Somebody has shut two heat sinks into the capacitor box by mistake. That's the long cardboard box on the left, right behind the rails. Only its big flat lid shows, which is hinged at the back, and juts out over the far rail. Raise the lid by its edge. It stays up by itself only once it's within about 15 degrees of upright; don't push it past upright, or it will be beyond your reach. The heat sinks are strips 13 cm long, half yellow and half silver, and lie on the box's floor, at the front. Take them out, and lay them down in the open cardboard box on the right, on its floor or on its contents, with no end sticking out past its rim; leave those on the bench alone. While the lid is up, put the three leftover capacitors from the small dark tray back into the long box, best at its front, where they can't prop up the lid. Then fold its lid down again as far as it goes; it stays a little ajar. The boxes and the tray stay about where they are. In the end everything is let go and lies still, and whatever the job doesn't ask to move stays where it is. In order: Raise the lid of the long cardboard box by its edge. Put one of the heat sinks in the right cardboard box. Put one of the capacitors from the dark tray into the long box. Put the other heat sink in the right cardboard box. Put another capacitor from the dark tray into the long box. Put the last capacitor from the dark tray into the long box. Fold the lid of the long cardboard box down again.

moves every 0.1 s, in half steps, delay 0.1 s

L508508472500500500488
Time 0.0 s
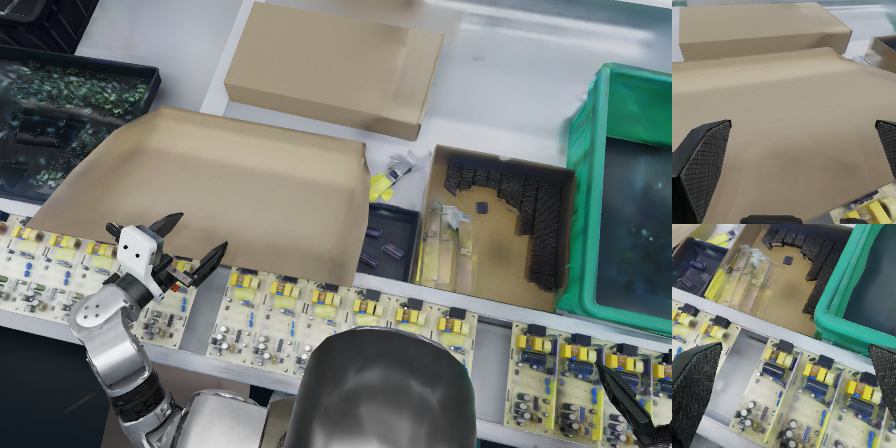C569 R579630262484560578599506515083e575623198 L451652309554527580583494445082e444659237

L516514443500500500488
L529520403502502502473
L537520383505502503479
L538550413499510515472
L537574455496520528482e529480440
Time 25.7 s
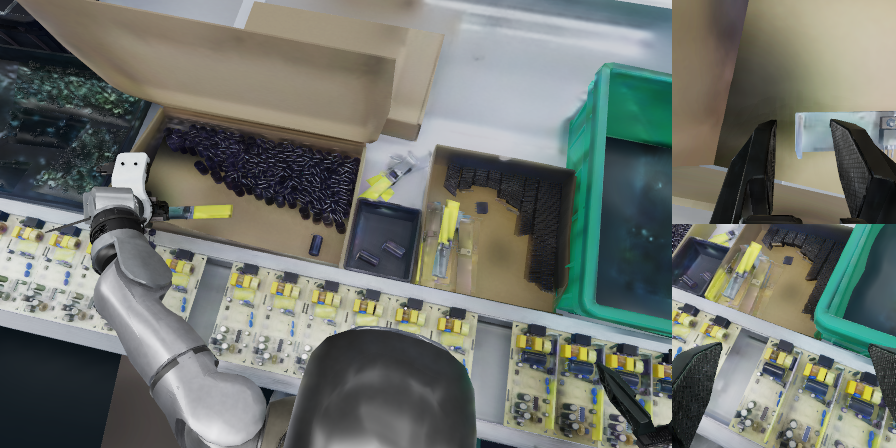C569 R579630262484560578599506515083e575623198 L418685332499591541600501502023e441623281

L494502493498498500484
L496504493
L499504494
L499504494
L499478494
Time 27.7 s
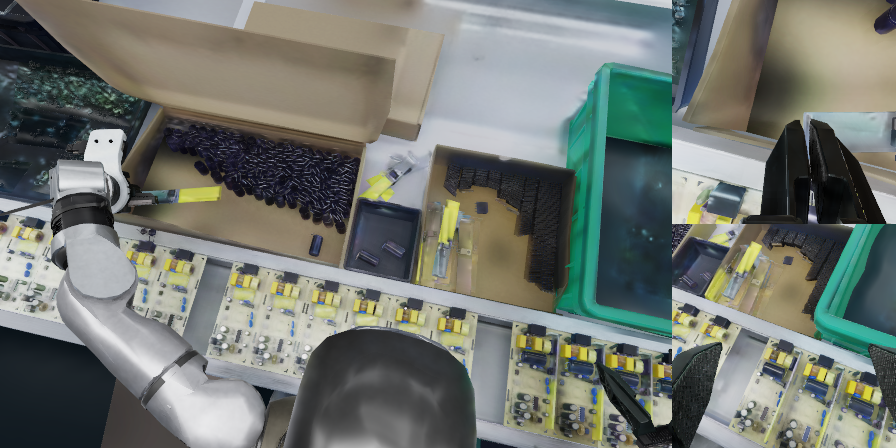C569 R579630262484560578599506515083e575623198 L417667331498592540600501503002e438611277

hold
hold
L525498494494524501499
L548496487489550505499
L575496477480580511499
L590502471473598514499
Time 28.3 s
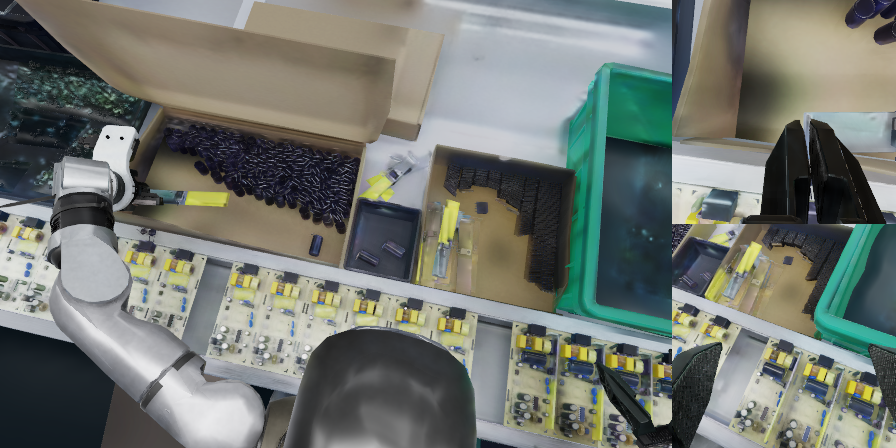C569 R579630262484560578599506515083e575623198 L423666330504592538599501486002e437609276

L597502468471610519499
L595504466472612521499
L597502466477614524499
L597500466481616525499
L603498466487618524499
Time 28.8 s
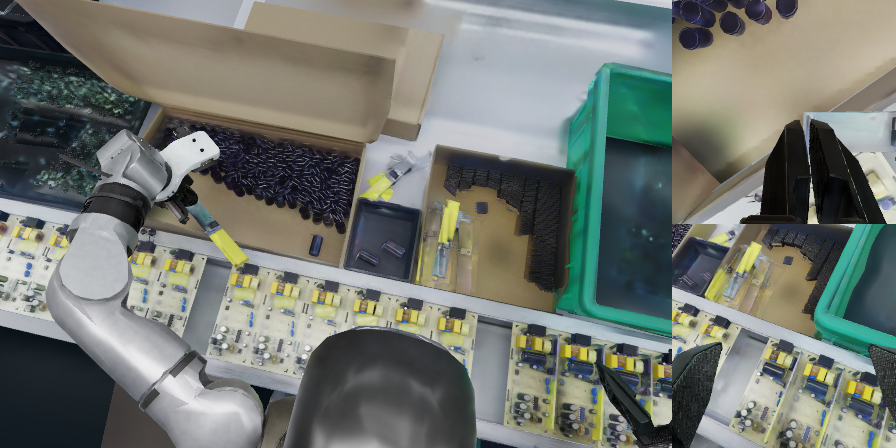C569 R579630262484560578599506515083e575623198 L444664324513598513558503418002e439605277

L605498466491618523499
L607500467497620521499
L609498467503620520499
L607500467508620519499
L606500470512620518499
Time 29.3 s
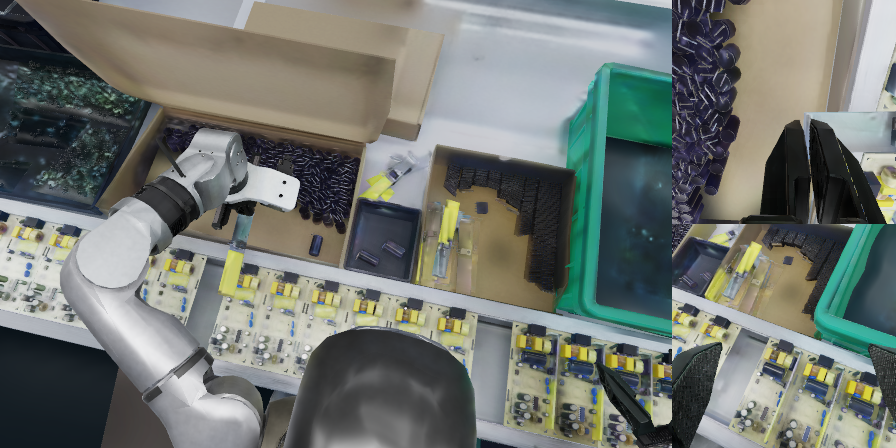C569 R579630262484560578599506515083e575623198 L466664318503600502473502404002e445601280

L602500471516620515499
L603498474519620512499
L605496474523622509499
L609498473525622509499
L613500472524622507499
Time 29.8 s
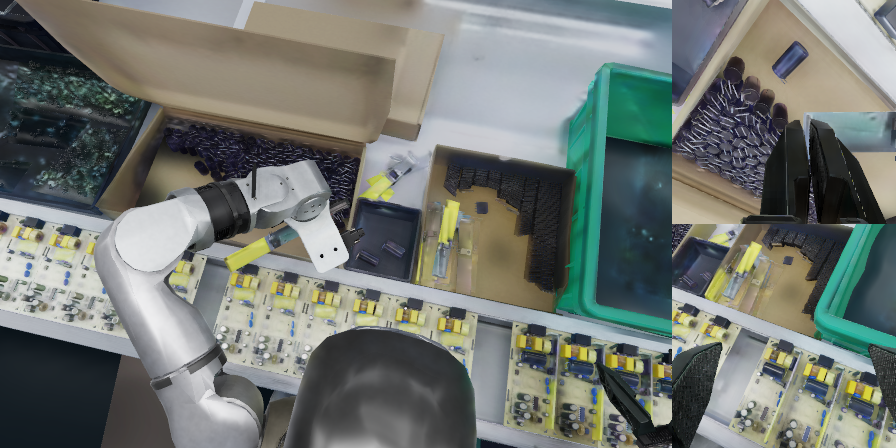C569 R579630262484560578599506515083e575623198 L487664313498599514407504462002e454598284

L615500472523620503499
L615502472525620501499
L615502476524618499499
L614504476525616494499
L610504477523616493499
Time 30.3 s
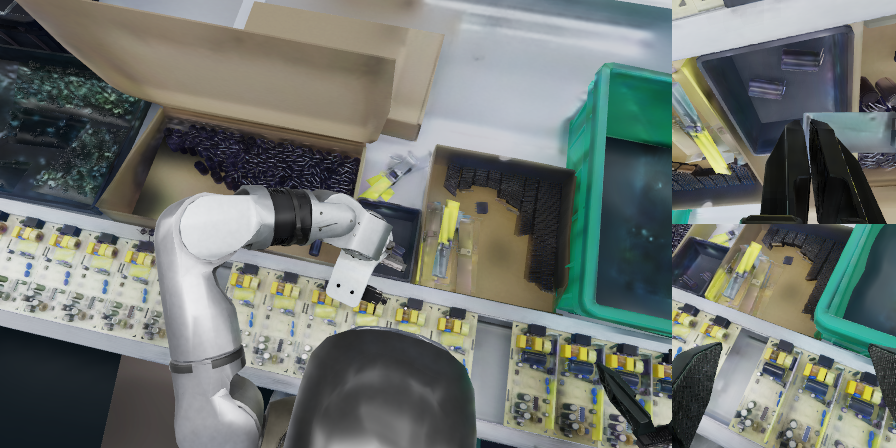C569 R579630262484560578599506515083e575623198 L512666306515596524414501551002e468598288

L606504478523612493499
L605506476521610493499
L608506477520606489499
L608508477520604487499
L587524484516582488499
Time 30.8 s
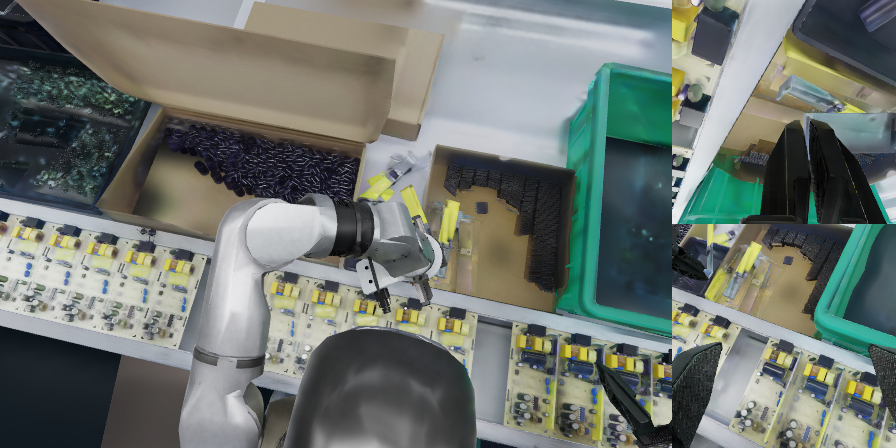C569 R579630262484560578599506515083e575623198 L536668300539591513481494598002e482601288

L568540491511562487499
L537546500508532492499
L522542505507514494499
L510522506503504495514
L507506505502502498514
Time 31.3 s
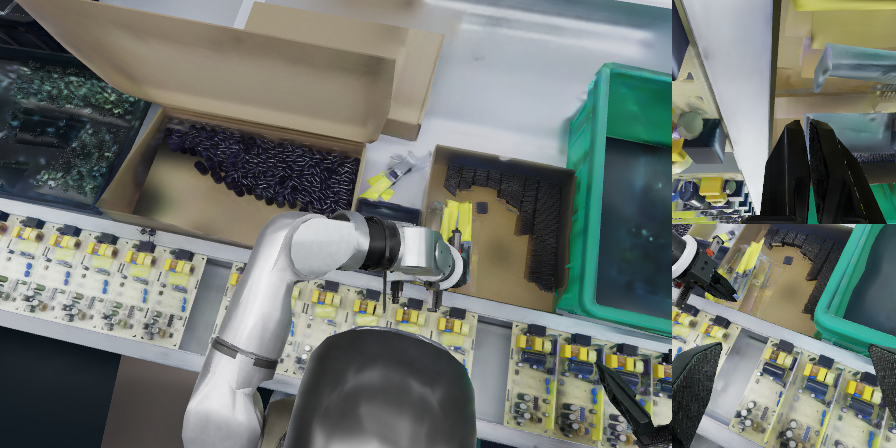C569 R579630262484560578599506515083e575623198 L546677297546589502515490598003e489608287

L505496503502502498510
L504498501e497506503
L504496501
L506496501
L504496501
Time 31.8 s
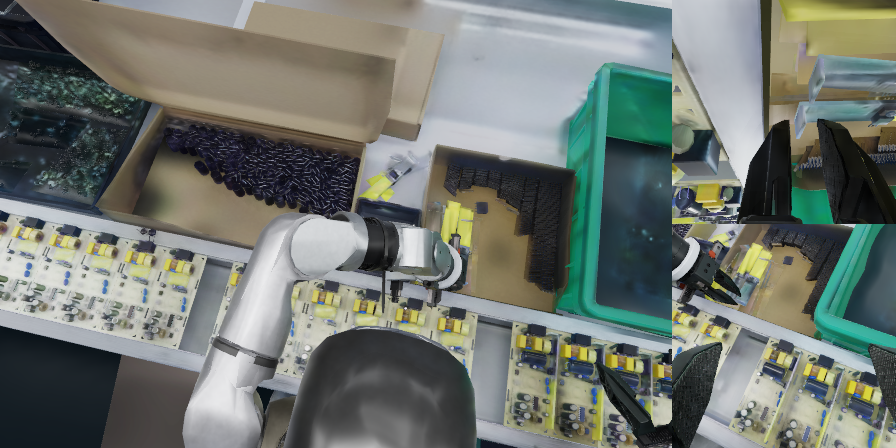C569 R579630262484560578599506515083e575623198 L547678297547588503515489598014e489610288

L504498499
hold
hold
hold
hold
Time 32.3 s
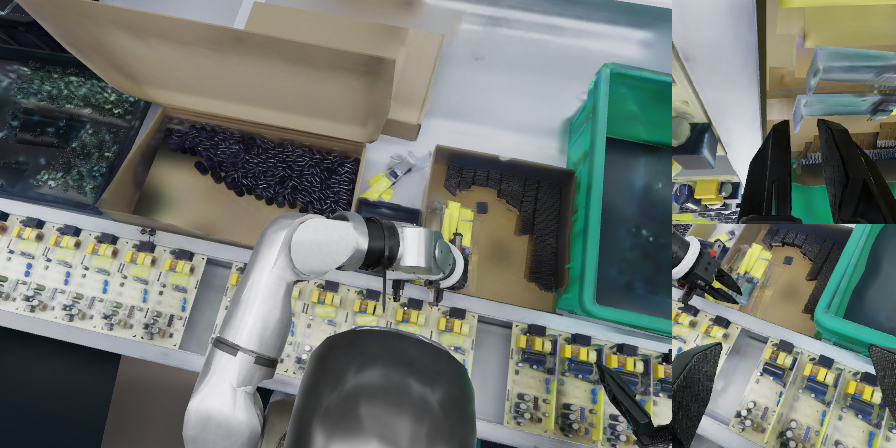C569 R579630262484560578599506515083e575623198 L547677298547588503516488598014e489609288

hold
L496472501498494500500
L496442501498488502500
L485444507495458503500
L475468508489432507500
L465494510483414506500
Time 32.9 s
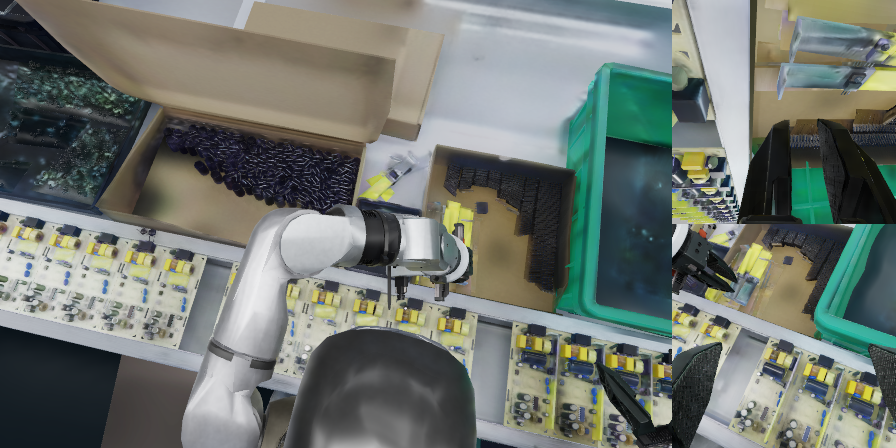C569 R579630262484560578599506515083e575623198 L546670300545588510501488599014e488605287

L466500512481408504500
L465502516478400503500
L465500516476394501500
L469498515473390500500
L469496515471386500500
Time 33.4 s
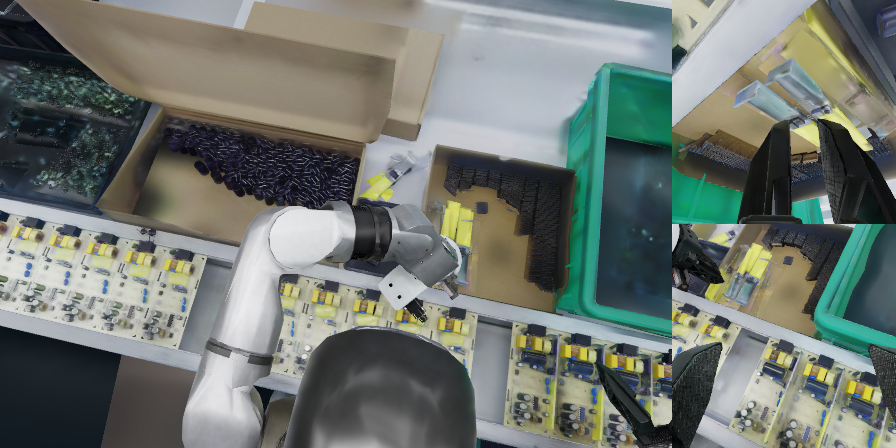C569 R579630262484560578599506515083e575623198 L538670303528592525436498577014e486607288

L468496513470382503500
L468496513470380503500
L468502513469380501507
L470506511469382499507
L468508511471386498510
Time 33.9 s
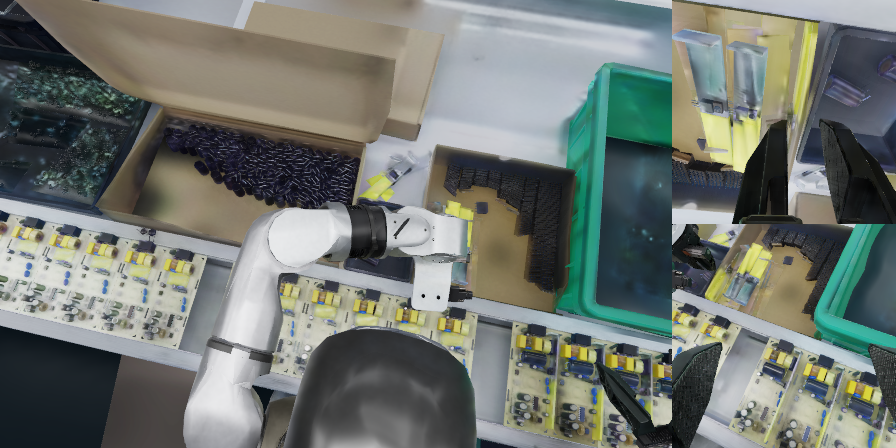C569 R579630262484560578599506515083e575623198 L530671306505598520400504502019e485611289

L470510511472388496507
L472512513478396495511
L474514512482402492508
L480510511486424493507
L483506508490440492500
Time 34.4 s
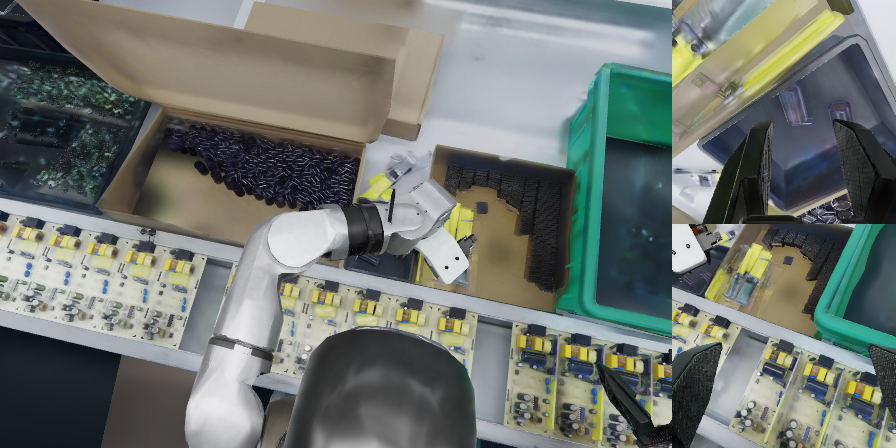C569 R579630262484560578599506515083e575623198 L523674308498600503427501431034e485615290

L491500506497466495500
L497498503500484498500e500490500
Le504490499
hold
hold
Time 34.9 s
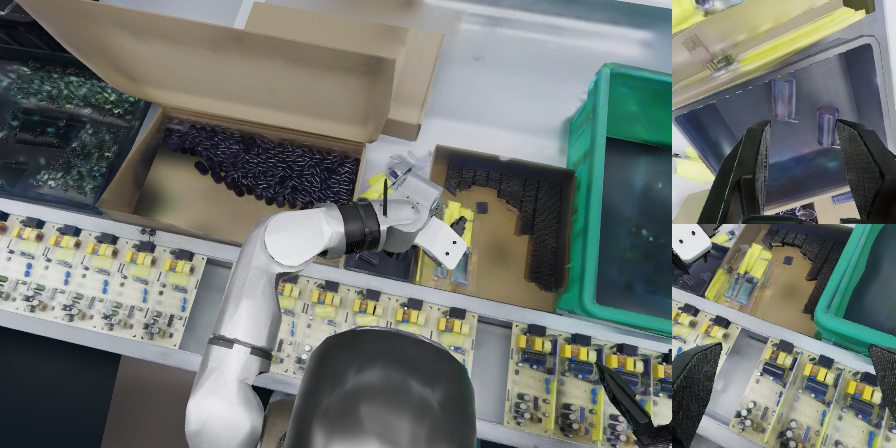C569 R579630262484560578599506515083e575623198 L522675308500600500443500418036e484616290

hold
hold
L500520508500492500500
L500542516500484500500
L499560521500478500500
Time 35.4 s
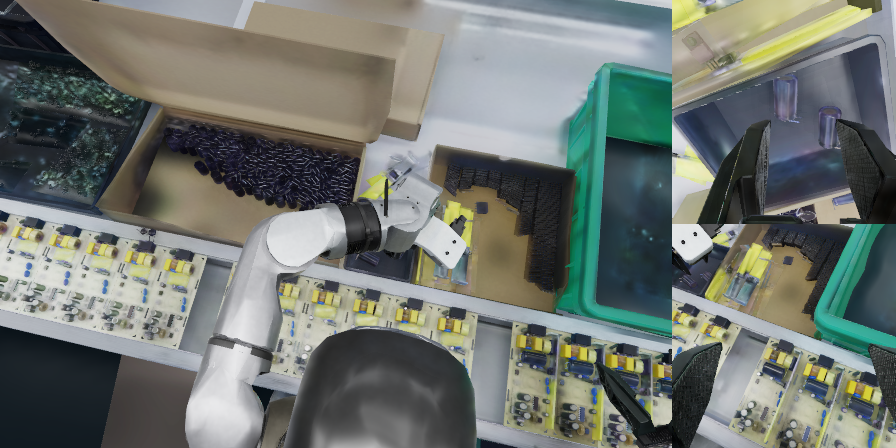C569 R579630262484560578599506515083e575623198 L522677309500600500445500416036e485617290

L497564523500476500500
L496554517500484500500
L495544513502492500500
L494524510504498501464
L495512505502500502464
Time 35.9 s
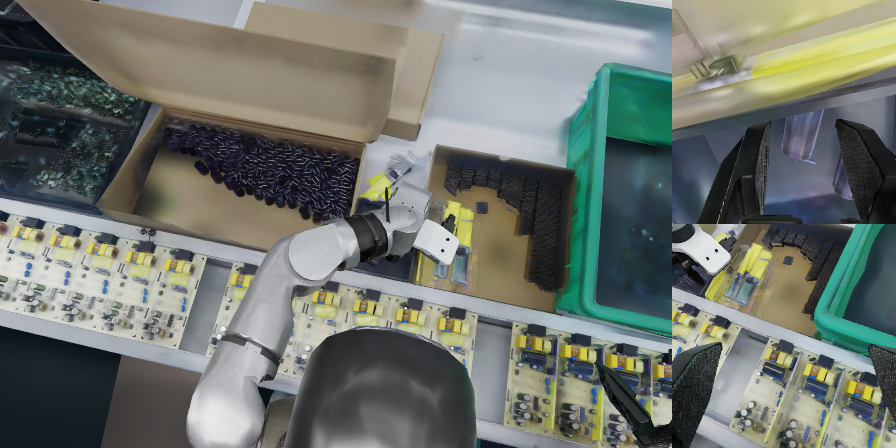C569 R579630262484560578599506515083e575623198 L522688311501600499456499410030e489625288

L497504503500500502477
L496504501500500502483
L496504499500502502483
L496504499500502502483
L496478499
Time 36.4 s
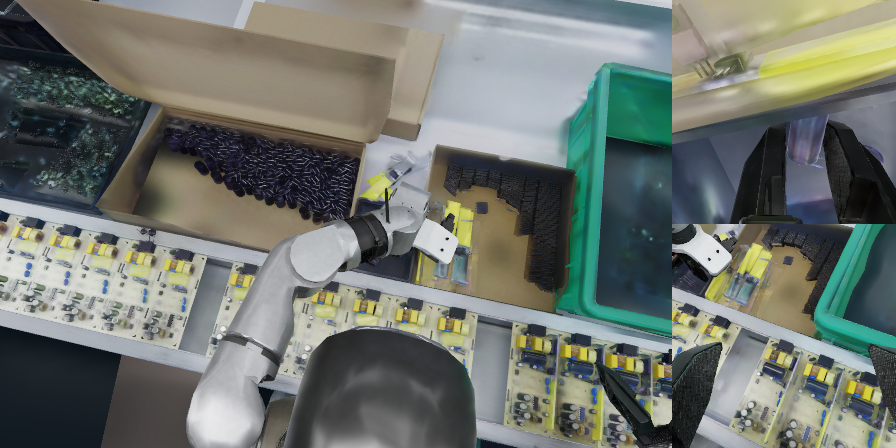C569 R579630262484560578599506515083e575623198 L522689312501600500456500410018e489625287

L496452499
L500422498
L505410495
L506424492
L506442490
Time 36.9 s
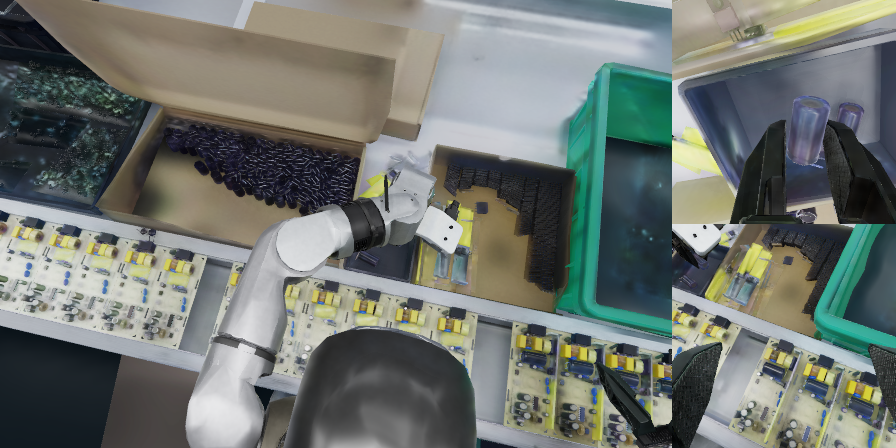C569 R579630262484560578599506515083e575623198 L521676313500600502455502411018e487618289

L505468493
L505482495
L505492497
L504492499
L504492501
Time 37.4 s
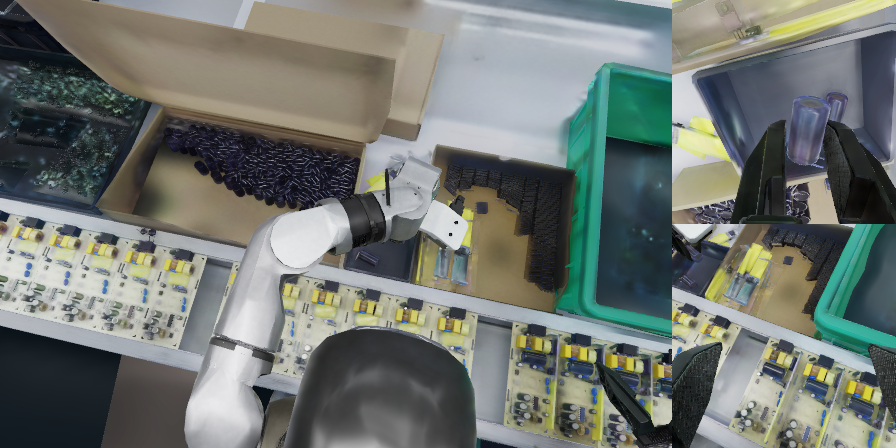C569 R579630262484560578599506515083e575623198 L521671312499600501455500411018e486614289

L506492501
L504494499
hold
hold
hold
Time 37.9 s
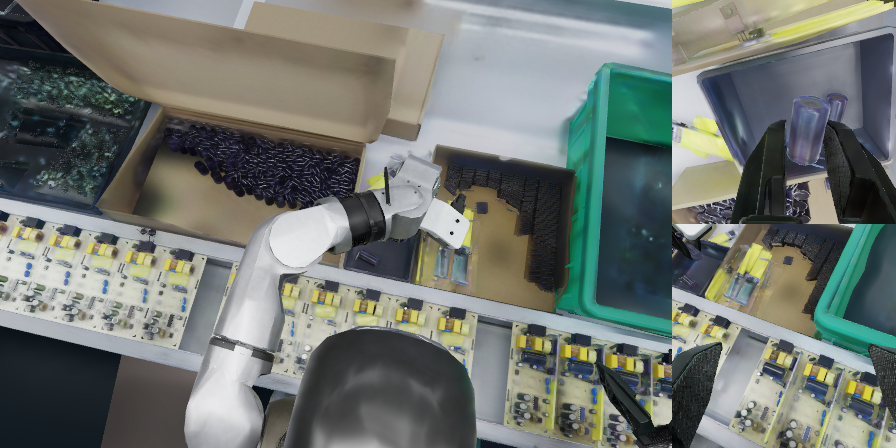C569 R579630262484560578599506515083e575623198 L522670312500600500455501411018e484614290

hold
L470498503
L438496508
L398498511498502500490
L378506505496506501490
L366522504497506503490
L367534502498506502490
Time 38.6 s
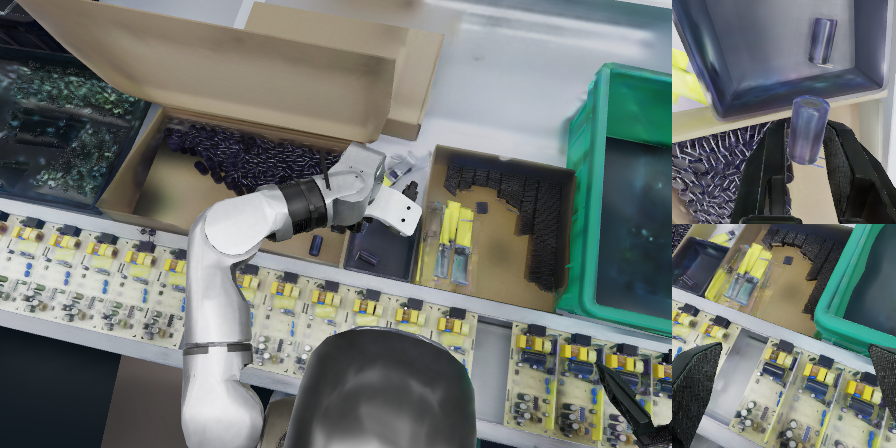C569 R579630262484560578599506515083e575623198 L502669316501600499459500409018e468611291

L379552501498508502490
L388562503500506502490
L431568502500508500490
L461566501
L488560501
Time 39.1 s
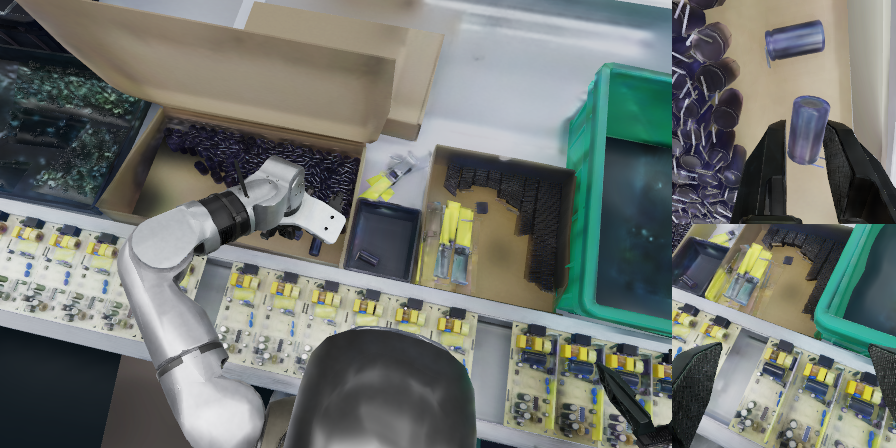C569 R579630262484560578599506515083e575623198 L478680316500600499457499410018e451614287

L494552501
L498532500502500502514
L498516500500500502513
L496508499500500502511
L497506497
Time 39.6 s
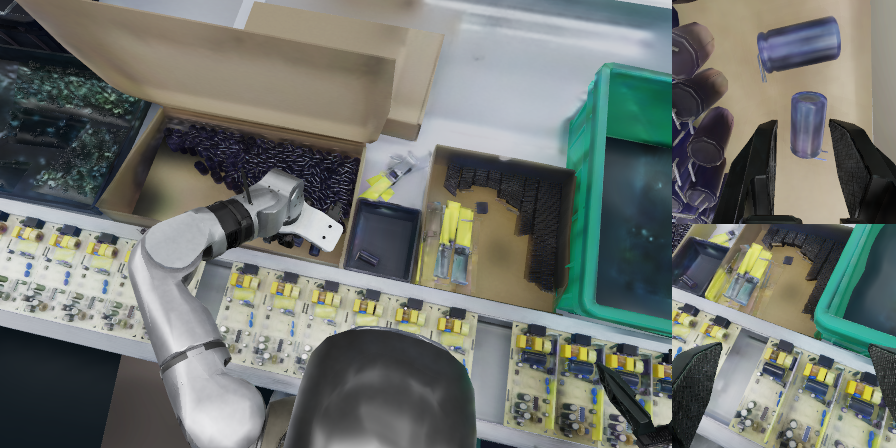C569 R579630262484560578599506515083e575623198 L478687317501600500456500410029e451619288

L495506497
L495506497
L497506497
L498504498
hold
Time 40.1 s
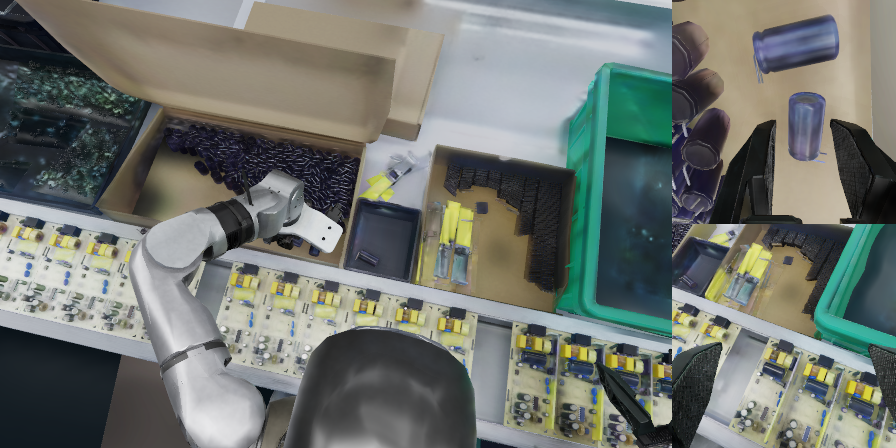C569 R579630262484560578599506515083e575623198 L477688316500600500455500410030e451618288

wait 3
L502470500
L504442499
L542420488498502498500
L583418475496506499500
L617440463495508497500
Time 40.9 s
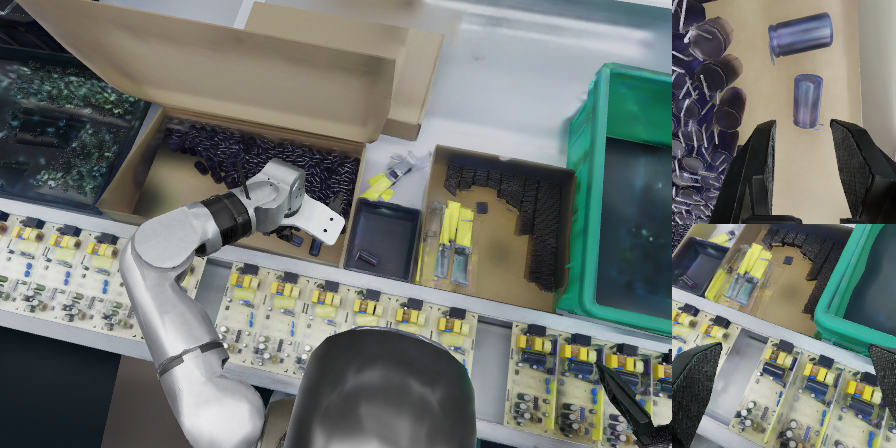C569 R579630262484560578599506515083e575623198 L480679317499600501455501411030e453614288

L628462458498506498500
L626488459498504498506
L619500465502502498506
L591508477502498498505
L569506486
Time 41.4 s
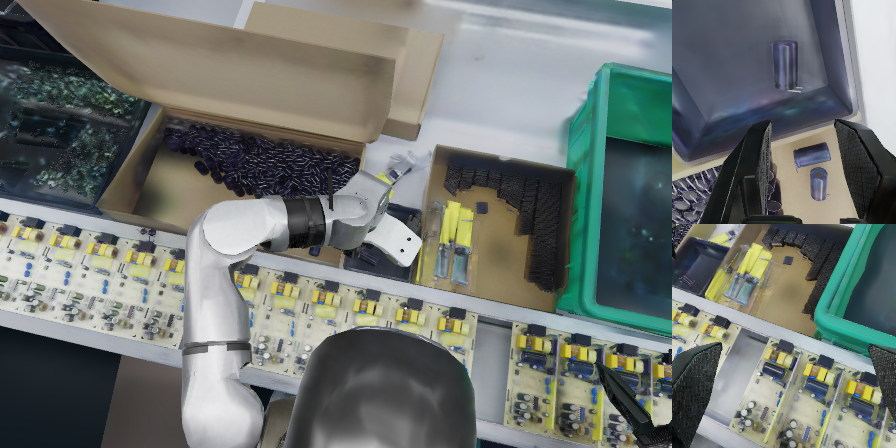C569 R579630262484560578599506515083e575623198 L507675307499600498448498415035e470613292

L534500498
L515496501
L503494503
L504496501
L504496501
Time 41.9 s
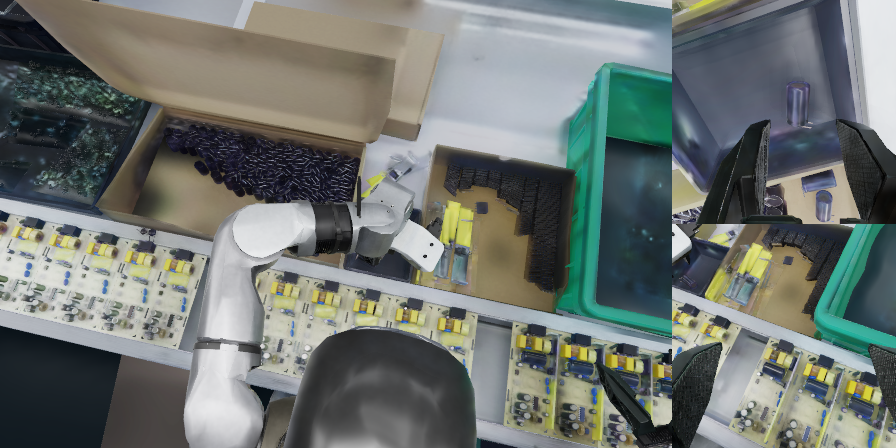C569 R579630262484560578599506515083e575623198 L513675306499600499449499414036e476615292

L504496499
L504496499
hold
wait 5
L494524501
L491546504
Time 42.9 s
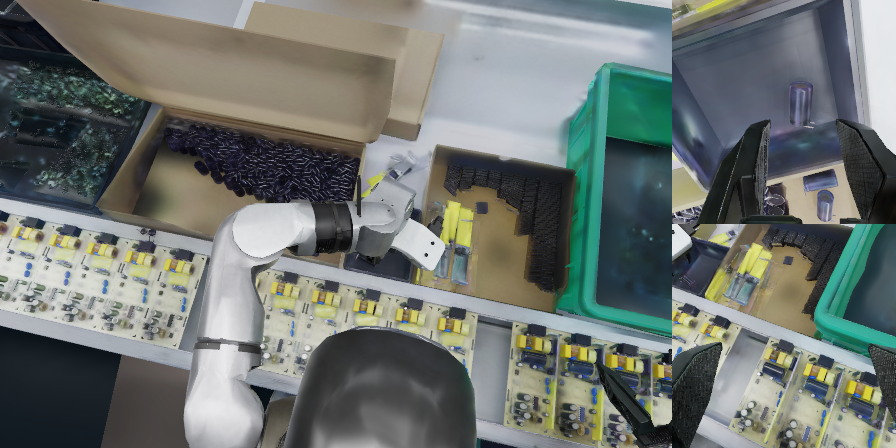C569 R579630262484560578599506515083e575623198 L514675306500600499450500414036e476615292

L486564503
L487568507
L491556506
L495544505
L495526503502502502464
